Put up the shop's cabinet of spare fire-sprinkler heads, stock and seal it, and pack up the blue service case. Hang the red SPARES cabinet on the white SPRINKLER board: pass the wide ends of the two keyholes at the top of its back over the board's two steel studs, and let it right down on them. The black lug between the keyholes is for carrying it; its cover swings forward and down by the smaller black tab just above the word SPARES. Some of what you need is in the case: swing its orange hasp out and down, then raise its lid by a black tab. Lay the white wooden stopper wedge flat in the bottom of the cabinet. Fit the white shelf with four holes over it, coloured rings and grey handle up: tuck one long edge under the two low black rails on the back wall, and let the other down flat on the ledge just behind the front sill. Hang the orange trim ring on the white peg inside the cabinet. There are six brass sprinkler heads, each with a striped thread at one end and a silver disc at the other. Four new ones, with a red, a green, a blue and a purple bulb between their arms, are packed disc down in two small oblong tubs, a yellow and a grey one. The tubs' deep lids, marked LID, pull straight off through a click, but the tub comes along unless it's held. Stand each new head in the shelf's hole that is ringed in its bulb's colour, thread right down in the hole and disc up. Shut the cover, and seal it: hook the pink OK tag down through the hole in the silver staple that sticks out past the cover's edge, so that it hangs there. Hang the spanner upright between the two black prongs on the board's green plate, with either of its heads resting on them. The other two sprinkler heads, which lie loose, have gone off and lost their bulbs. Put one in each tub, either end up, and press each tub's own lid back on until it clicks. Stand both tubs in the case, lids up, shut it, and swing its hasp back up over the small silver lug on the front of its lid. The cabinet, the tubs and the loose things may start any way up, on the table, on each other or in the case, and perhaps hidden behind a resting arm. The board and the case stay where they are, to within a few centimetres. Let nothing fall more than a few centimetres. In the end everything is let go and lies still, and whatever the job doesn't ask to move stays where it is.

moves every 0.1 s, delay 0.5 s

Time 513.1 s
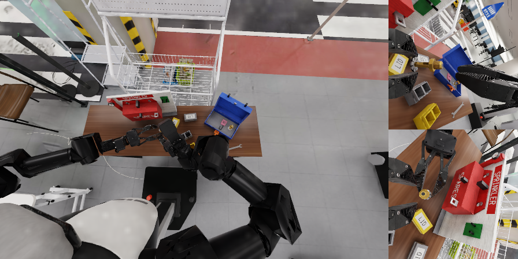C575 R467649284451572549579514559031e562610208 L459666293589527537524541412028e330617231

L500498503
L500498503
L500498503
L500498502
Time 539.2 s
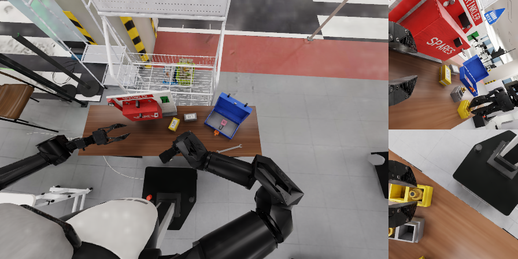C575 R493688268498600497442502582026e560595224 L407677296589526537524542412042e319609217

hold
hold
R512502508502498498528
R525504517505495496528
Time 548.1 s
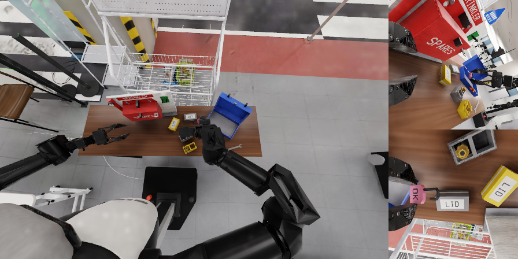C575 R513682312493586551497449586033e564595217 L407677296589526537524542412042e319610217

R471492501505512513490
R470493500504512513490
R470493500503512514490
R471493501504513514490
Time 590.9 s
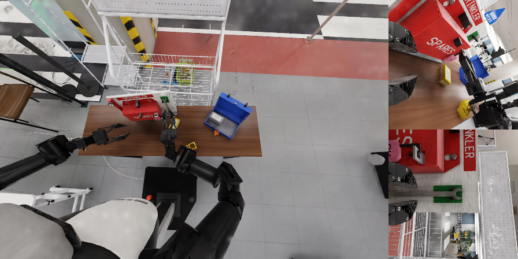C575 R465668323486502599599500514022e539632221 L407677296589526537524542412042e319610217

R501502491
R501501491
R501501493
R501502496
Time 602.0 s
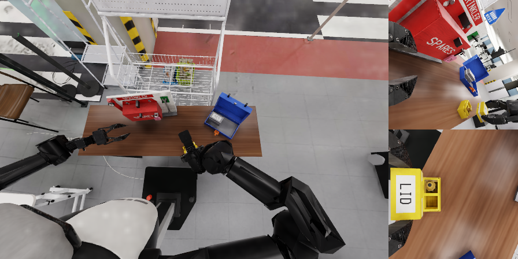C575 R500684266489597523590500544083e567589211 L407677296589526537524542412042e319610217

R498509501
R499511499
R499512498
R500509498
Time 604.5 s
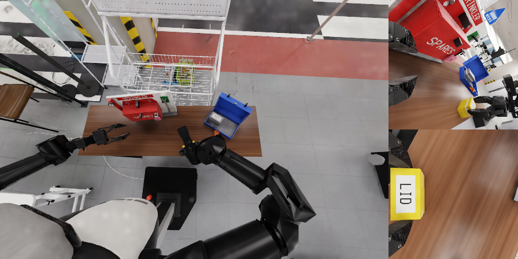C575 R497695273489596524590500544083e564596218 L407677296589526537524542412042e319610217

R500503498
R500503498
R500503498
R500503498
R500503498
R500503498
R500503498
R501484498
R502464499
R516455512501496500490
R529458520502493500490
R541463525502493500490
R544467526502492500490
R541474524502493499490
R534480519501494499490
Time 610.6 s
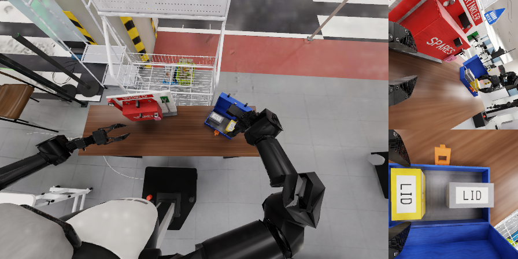C575 R563693304479597514554499584096e564591219 L407677296589526537524542412043e319610217

R503473498
R506465500
R505465500
R503478501
R501491502
hold
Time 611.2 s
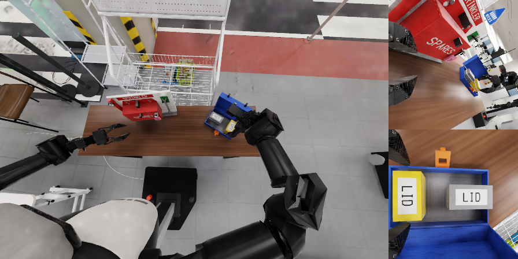C575 R563689303479597513554500584096e565590218 L407677296589526537524542412043e319610217

hold
hold
hold
hold
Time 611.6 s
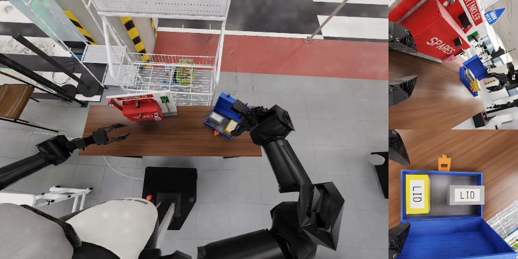C575 R564680303479597514554499584096e566586215 L407677296589526537524542412043e319610217

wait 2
R498488507502508501460
R496475514504516501460
R494468519506518501460
R493468519506518501460
R494469518505518501470
R493468518505518501480
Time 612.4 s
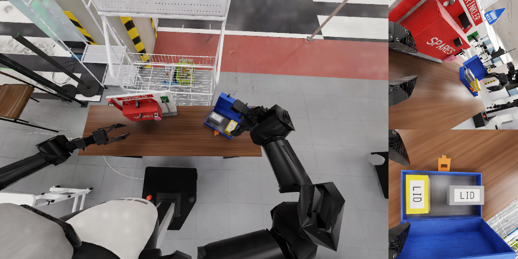C575 R564679303479597516559499581092e566586215 L407677296589526537524542412043e319610217

R492470519505518501490
R492472520506518501500
R493476519506518501500
R495480518505518502500
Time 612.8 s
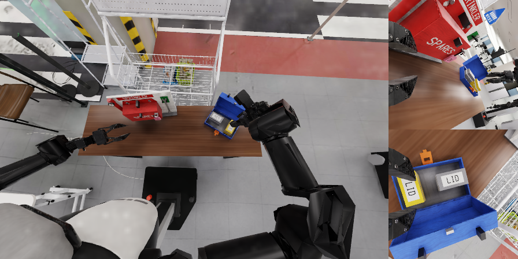C575 R563666310485595528579495561040e567583215 L407677296589526537524542412043e319610217

R494486517504518502500
R494488517505518501500
R495493516505518501500
R496497516504519502500
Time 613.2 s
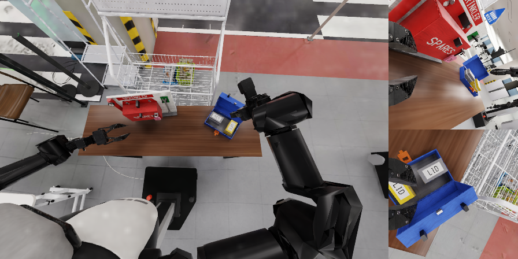C575 R560654318493592539593492536031e565582218 L407677296589526537524542412043e319610217

R495501516504519502500
R494504516504518502500
R494508515504518502500
R494509515504519501500
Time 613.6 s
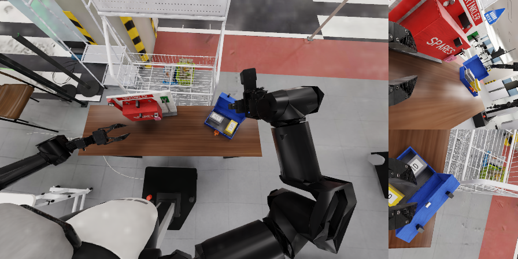C575 R558649325503589546599492509031e563584222 L407677296589526537524542412043e319610217

R493510513504517501500
R492509511503513501500
R494508508502510501500
R495505505501506501500
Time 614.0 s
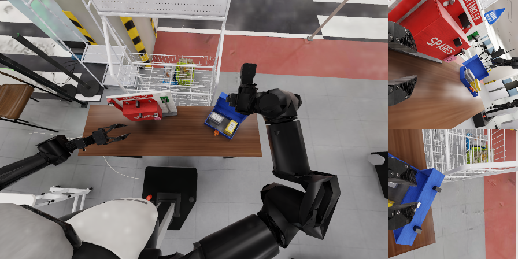C575 R557649332515586549598495480031e561588225 L407677296589526537524542412043e319610217

R497504503501505501500
R497504505502507501500
R495505506501507501500
R494506506501507501500
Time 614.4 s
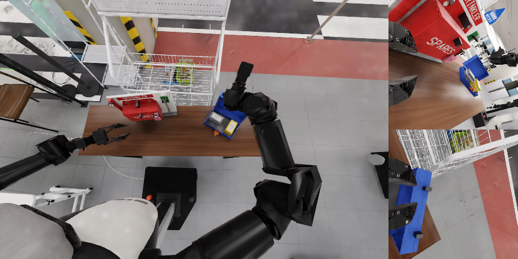C575 R555651337525583550591497459031e560592227 L407677296589526537524542412043e319610217

R497505506502508501500
R498504502501504500500
R497503500
hold
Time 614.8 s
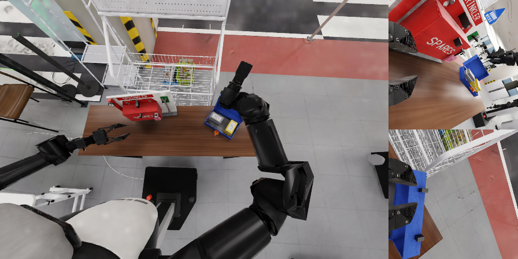C575 R555652339528582549588499452031e558594228 L407677296589526537524542412043e319610217

hold
hold
R504514507499501501500
R508526514
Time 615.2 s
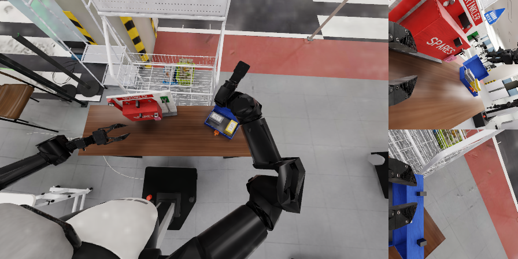C575 R554653340532581549584500445031e556596231 L407677296589526537524542412043e319610217

R507521509
R505514505
R504511507
R502508504500500500477
R500502501500500500477
R500500500500500500484
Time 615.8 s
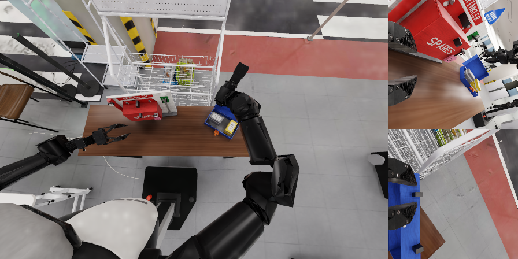C575 R556660344532582548583500445031e554598233 L407677296589526537524542412043e319610217

R500501500500500500495
hold
hold
hold
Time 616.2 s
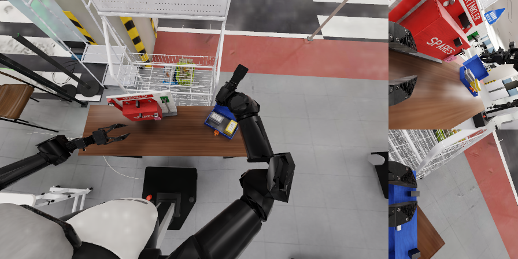C575 R557663346532582548583500445013e553599234 L407677296589526537524542412043e319610217

R493495488502501499500
R485490477504500497500
R485492478504499497500
R484496476504499497500
R481497472505499497500
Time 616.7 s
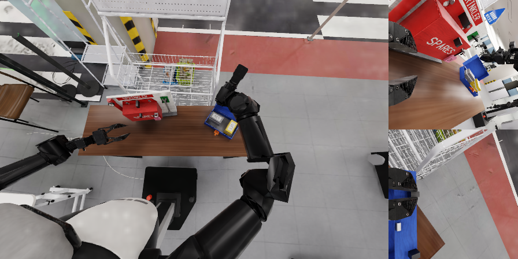C575 R557663346531582548583500445010e554599233 L407677296589526537524542412043e319610217

R483499476504499498500
R483504476503499497500
R481506472504500496500
R483507476503499498500
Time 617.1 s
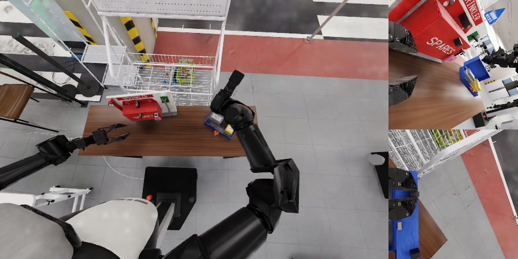C575 R551659337535577553583500444010e559599225 L407677296589526537524542412043e319610217

R483513476503499498500
R482516474505500497500e501512485
R483517476503499498500
R484522477502499498500
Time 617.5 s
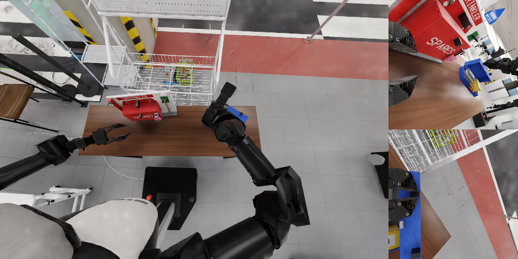C575 R545659327539571558583500444010e562600217 L407677296589526537524542412043e319610217

R484525477504499497500
R485525478
R486530480501500499500
R488530483504500497500
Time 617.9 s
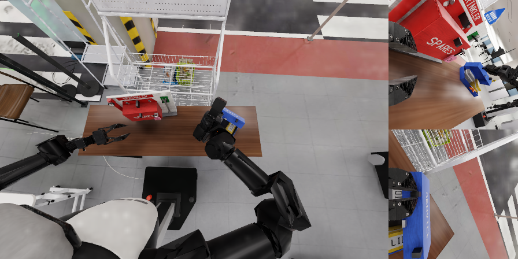C575 R539664318542565563583501444010e563603212 L407677296589526537524542412043e319610217

R489531484502499498500
R492527488501500498500
R495524491502500498500
R496522493502500499500
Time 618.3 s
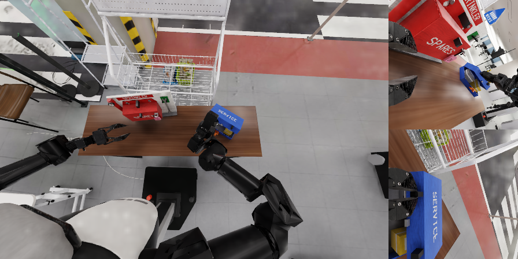C575 R535671312545558568583501444010e562609209 L407677296589526537524542412043e319610217

R498517495
R499513497501500499500
R499511497
R499512497501500499500
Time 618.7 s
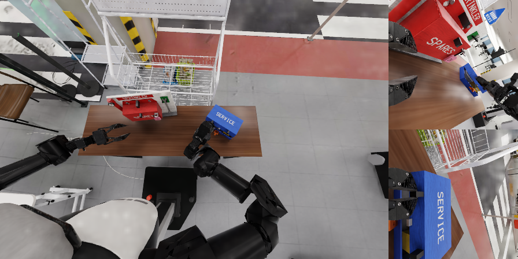C575 R532680308547554570583500444010e559615207 L407677296589526537524542412043e319610217

R499511498
R500508498
R500506498e498505496
R500506498499500500514e498505495
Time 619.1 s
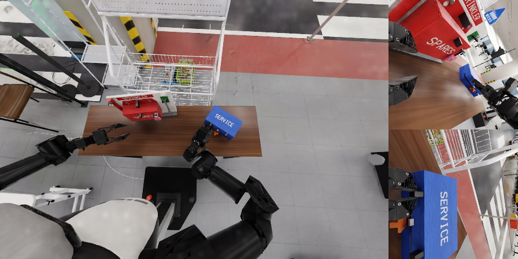C575 R530686306547551572583501445010e557620206 L407677296589526537524542412043e319610217

R500506498499500500514
R500502499499500500511
R499499501500500500505
hold
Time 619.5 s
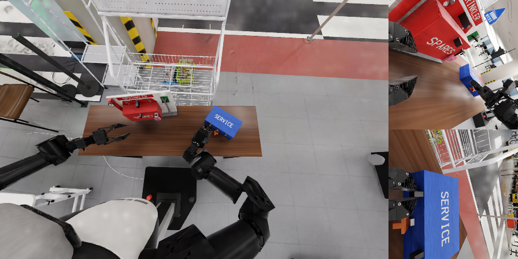C575 R530688306548549573583501444010e555621206 L407677296589526537524542412043e319610217

hold
hold
hold
R496496493
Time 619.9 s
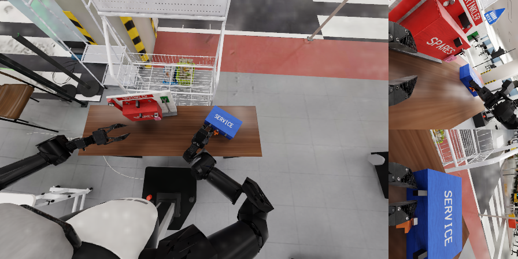C575 R530689305548550572583500445023e555622205 L407677296589526537524542412043e319610217

R493493487
R492493487
R495497492
R496497494
R497496493
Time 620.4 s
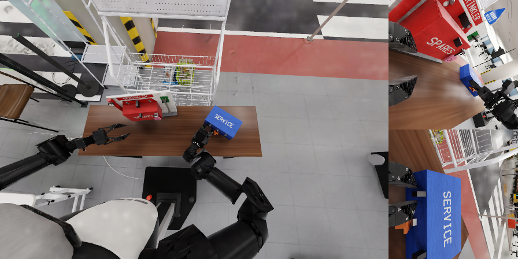C575 R530688305548550572583501444023e555622205 L407677296589526537524542412043e319610217

R496496493
R497497493
R497498493e500502492
R497498493e500503491
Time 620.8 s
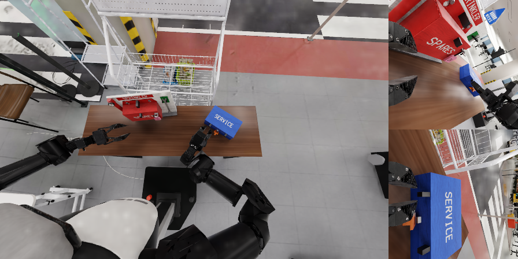C575 R527686301548550572583501444023e556622204 L407677296589526537524542412043e319610217

R497498494
R498498497
hold
hold
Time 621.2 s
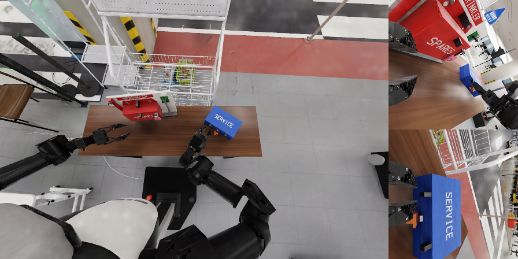C575 R526684299548550572583500445023e556622203 L407677296589526537524542412043e319610217

hold
R508505490502500498507
R513508482505500496507
R514514478503500496505
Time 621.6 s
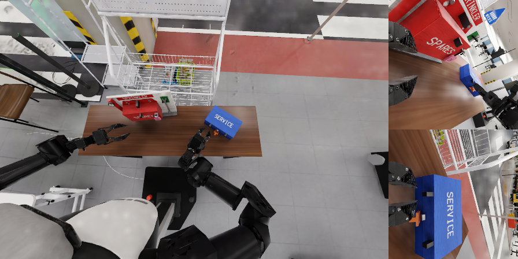C575 R525684297548550572583501444023e556622201 L407677296589526537524542412043e319610217

R507510486
R506507490501500499500
R507505491503500499500e498505486
R507508489502501498500e497506485
R505507490
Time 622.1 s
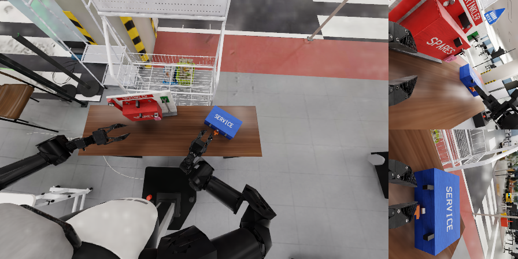C575 R529685292550544575583500444029e557622198 L407677296589526537524542412043e319610217

R504505493501500499500
R505503495
R505504494501500499500
R504503494e497504488
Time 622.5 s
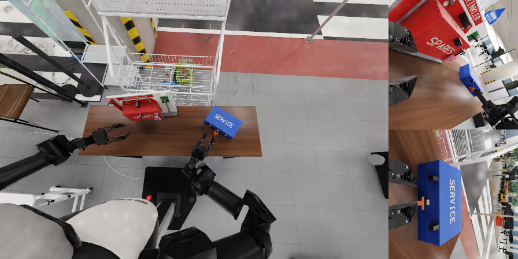C575 R531687289551540576583500444029e557623194 L407677296589526537524542412043e319610217

R502504494501500499500e496505488
R501503496
R500502499
hold
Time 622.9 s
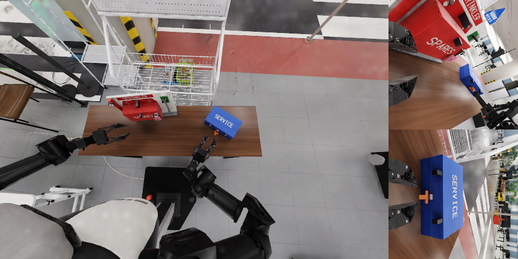C575 R533688287552538577583500444029e556624191 L407677296589526537524542412043e319610217

hold
R507506512
R514512523
R513507520501501500500
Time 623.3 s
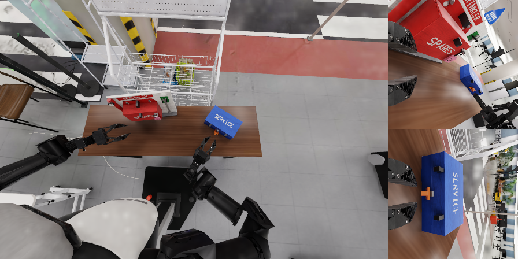C575 R534689285552537577583500444029e555625189 L407677296589526537524542412043e319610217

R509504513
R507505512
R505502508500500500479
R502499503500500500479
R500499501500500500484
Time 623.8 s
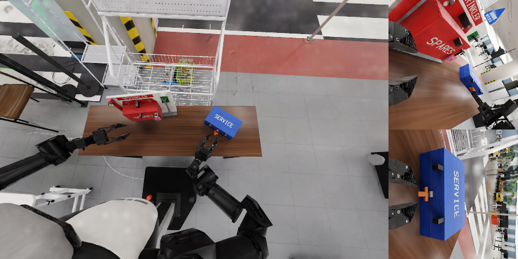C575 R538693291552537577583500444029e554626190 L407677296589526537524542412043e319610217

R500499501500500500494
hold
hold
hold
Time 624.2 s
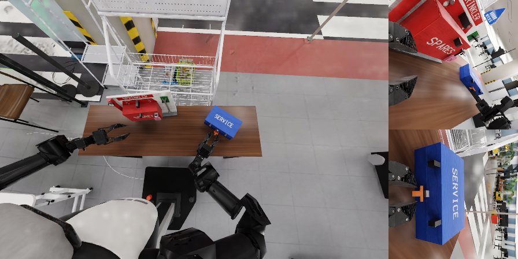C575 R539694294552538577582501443014e553627191 L407677296589526537524542412043e319610217

R501498501494500504500
R501496501489500508500
R501493502488499508500e516477502
R501493502488499508500e515478503
R502493503488500509500
R502493503488500509500
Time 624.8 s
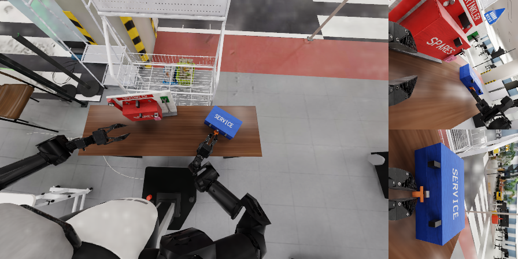C575 R539694294552540576582501443010e554626192 L407677296589526537524542412043e319610217

R502493504488500508500
R503493505488500508500
R503493506488500508500
R504494506488499508500
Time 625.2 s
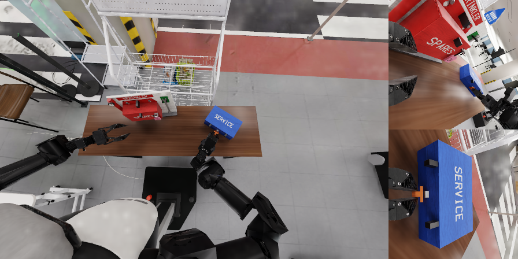C575 R540693294544563565582501443010e561616194 L407677296589526537524542412043e319610217

R504495507488499508500
R505495508488500508500
R505496509490501508500
R506497509491501507500
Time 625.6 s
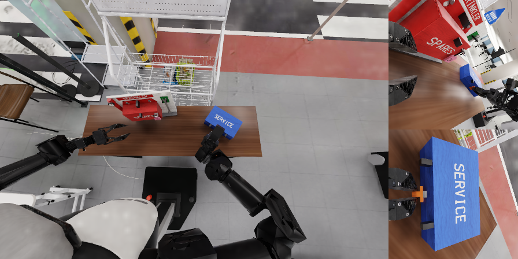C575 R540692295536578552582501443010e565608198 L407677296589526537524542412043e319610217

R505498508496501503500
R504499506
R502499503501501500514
R502499503500501500514
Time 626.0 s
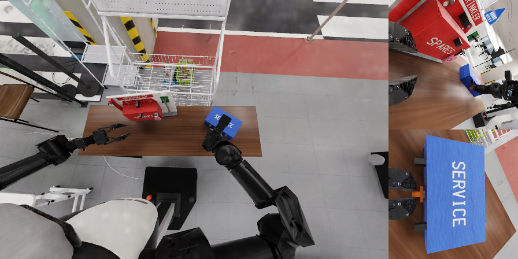C575 R541691296523591534583500444010e565605203 L407677296589526537524542412043e319610217

R501500501500500500511
R500501500500500500505
hold
hold
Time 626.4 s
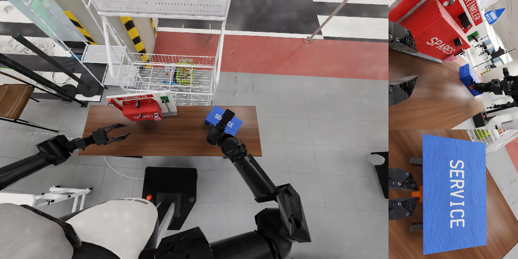C575 R542690297520593530582500443012e564605205 L407677296589526537524542412043e319610217

hold
hold
R498490496
R495479493
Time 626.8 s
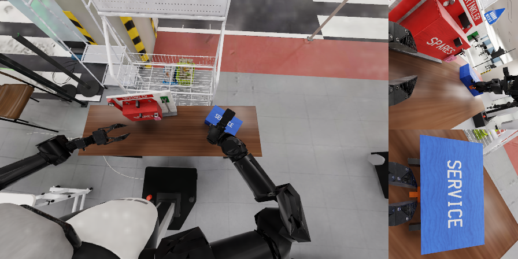C575 R542690298520593530582501443023e565605205 L407677296589526537524542412043e319610217

R494473493
R494474493
R497485496
R499495499
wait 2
